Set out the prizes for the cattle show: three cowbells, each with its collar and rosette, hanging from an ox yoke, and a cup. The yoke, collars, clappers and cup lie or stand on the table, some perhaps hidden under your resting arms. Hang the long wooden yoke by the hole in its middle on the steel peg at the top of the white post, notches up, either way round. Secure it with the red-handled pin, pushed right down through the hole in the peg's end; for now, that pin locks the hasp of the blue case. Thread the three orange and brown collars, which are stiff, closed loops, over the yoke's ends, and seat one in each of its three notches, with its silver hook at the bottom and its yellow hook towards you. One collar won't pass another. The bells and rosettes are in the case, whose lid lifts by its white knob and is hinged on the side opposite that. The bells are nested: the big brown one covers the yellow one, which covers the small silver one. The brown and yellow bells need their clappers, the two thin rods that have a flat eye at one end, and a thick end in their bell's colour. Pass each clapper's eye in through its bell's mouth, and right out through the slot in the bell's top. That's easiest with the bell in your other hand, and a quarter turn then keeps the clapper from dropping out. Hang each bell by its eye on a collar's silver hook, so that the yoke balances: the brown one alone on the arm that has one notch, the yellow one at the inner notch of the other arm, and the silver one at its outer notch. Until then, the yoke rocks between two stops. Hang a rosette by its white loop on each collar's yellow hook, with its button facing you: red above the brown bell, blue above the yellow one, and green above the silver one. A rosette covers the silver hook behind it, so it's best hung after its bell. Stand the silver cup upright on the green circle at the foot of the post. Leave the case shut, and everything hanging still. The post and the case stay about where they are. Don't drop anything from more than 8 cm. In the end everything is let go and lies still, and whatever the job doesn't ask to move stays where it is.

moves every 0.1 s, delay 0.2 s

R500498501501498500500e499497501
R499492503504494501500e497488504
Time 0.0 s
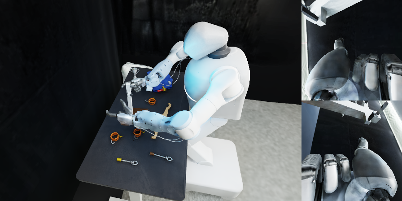C543 R459703510445497416570443456095e562660577 L445700456447489584422546457097e543662385

R498486508507489503500e496478508
R499482515510486503500e496469511
R501480525514484501500e499461514
R504480535516483499500e504457515
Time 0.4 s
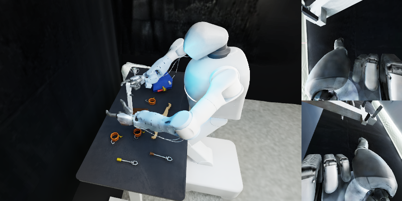C543 R459698513459505409577449462095e562652580 L445700456447489584422546457097e543662385

R509481546517485497500e509457515
R514482553518487495500e514458515
R517483557517490493500e517463513
R519485556514493492500e518469511
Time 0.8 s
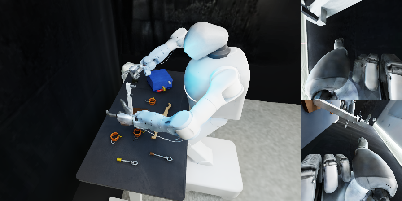C543 R464690532483531406583454469095e565635586 L445700456447489584422546457097e543662385

R520488551512495492500e517475509
R516491539509497493500e514483506
R510494523505499496500e509491504
R504497508e503497501
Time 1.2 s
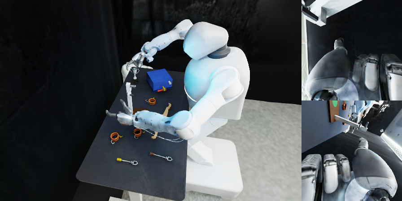C543 R472685553495548413580449468095e571624590 L445700456447489584422546457097e543662385

hold
hold
hold
hold
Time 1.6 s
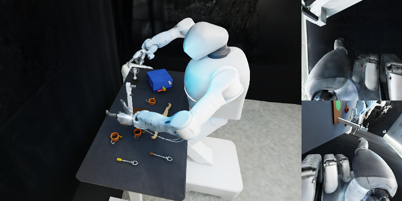C543 R473685555495550413579449467095e572621590 L445700456447489584422546457097e543662385

R502500500502498498500e498497498
R506499503509494494500e495487495
R511495511519491489500e494475491
R517488526528491485500e496464487
R522478544535493483500e500457484
R527465561539496482500e505454482
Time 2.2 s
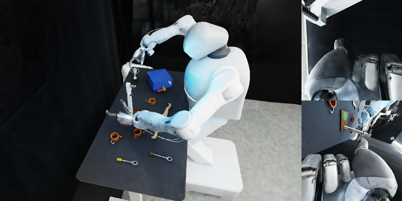C543 R478683560515570430574445461095e572612586 L445700456447489584422546457097e543662385

R531452571539500484500e510455481
R532444571535504487500e515460482
R530447559528506490500e514469485
R520464535517504494500e510481491
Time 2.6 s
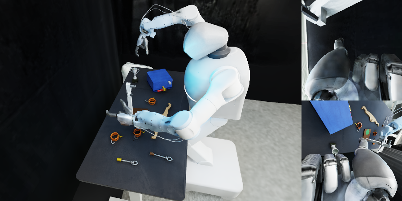C543 R492664589537590477561458433095e574595580 L445700456447489584422546457097e543662385

R507486512506501498500e504494497
R501498502
hold
hold
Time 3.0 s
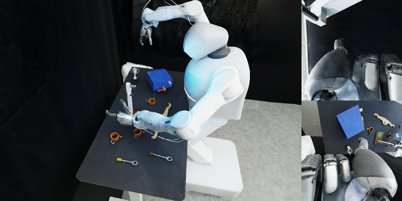C543 R497655598541590489557465426095e577589576 L445700456447489584422546457097e543662384

hold
L500496501499502501500e499497499
L499485502496507505500e496488496
L499472502492514510500e492476493
L502463499489520512500e491466489
L505461492485522512500e493458486
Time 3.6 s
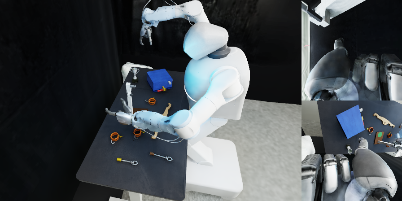C543 R497655598541590489557465426095e577589576 L445694457458491590415538464097e541656382

L508463482482523511500e497454484
L512468471481522508500e503453483
L515473460480519504500e508454483
L517478453480516501500e513457483
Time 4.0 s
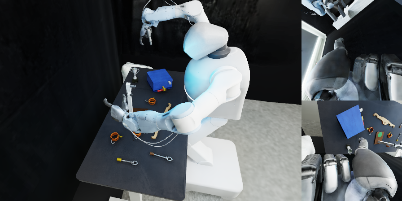C543 R497655598541590489557465426095e577589576 L450680450493512599402518491097e540639376

L517482451482512498500e515465485
L516486454486508496500e515472487
L513490463490505497500e513481491
L509494478494503498500e508490494
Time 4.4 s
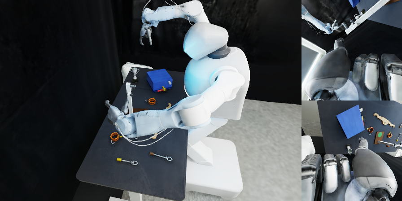C543 R497655598541590489557465426095e577589576 L457673430512537592402520505097e545624370

L503497492e503496498
hold
hold
hold
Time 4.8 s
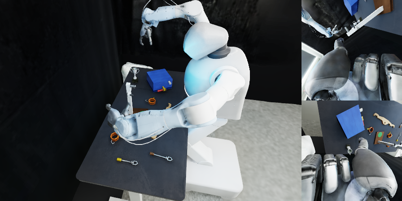C543 R497655598541590489557465426095e577589576 L459672424515542589403522506097e547619369

hold
L501501504497502498500e497496504
L505504513487507494500e491484513
L509506517474513490500e485469524
L510501507462514488500e485456535
L509490486453510490500e492446541
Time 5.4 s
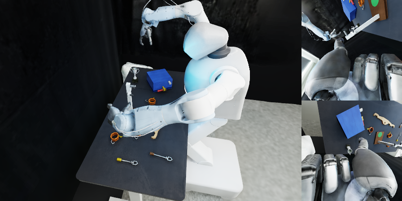C543 R497655598541590489557465426095e577589576 L462674428529557577406533511097e545611375

L506473463448505493500e501442544
L504457450451500496500e509449541
L503452451460497499500e513460533
L502465467476497501500e510476521
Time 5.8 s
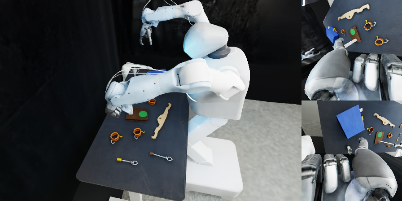C543 R497655598541590489557465426095e577589576 L465664414543589517412545487097e544592390

L501485488491499501500e504491508
L500497498
hold
hold
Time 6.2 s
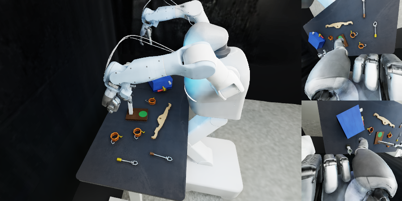C543 R497655598541590489557465426095e577589576 L465655406542591499412540476097e547584397

hold
L500503500e499501500
L499510500499501500500e498502500
L498520501497503501500e496504501
L498529501496505502500e495506500
L498536503496507503500e493507500
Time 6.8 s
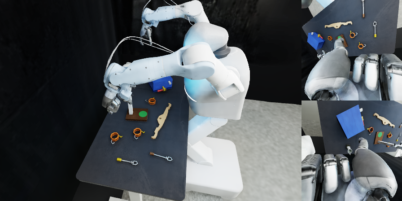C543 R497655598541590489557465426095e577589576 L465659406541591496411539477097e545585397

L499542505496508504500e492509500
L502548508497510504500e491511500
L505552511498511504500e490513500
L508555514499511505500e489514500
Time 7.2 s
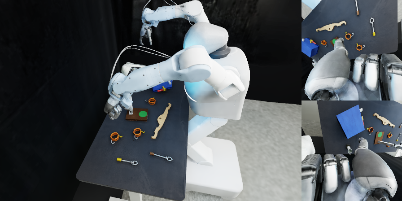C543 R497655598541590489557465426095e577589576 L465677408534593486406533487097e542589397

L513556519501512505500e489515500
L518555524502513505500e489516500
L524553528504513505500e490517500
L529550532507513505500e490517500
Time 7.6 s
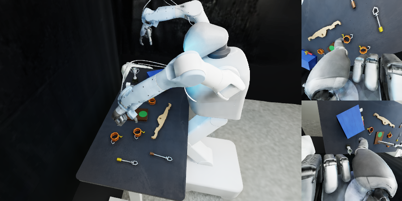C543 R497655598541590489557465426095e577589576 L470701417523595481403525505097e538595397

L534546536510512505500e491518500
L539540538512510504500e491518500
L542533539513509503500e492518500
L544526539513507502500e493517500
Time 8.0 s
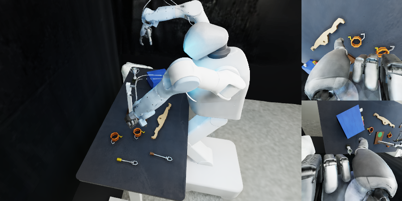C543 R497655598541590489557465426095e577589576 L484721432513599492404515525097e534602397

L545519538514506501500e494517499
L545513535515505500500e495516499
L542507532514502500500e496514500
L537503528513501500500e496513500
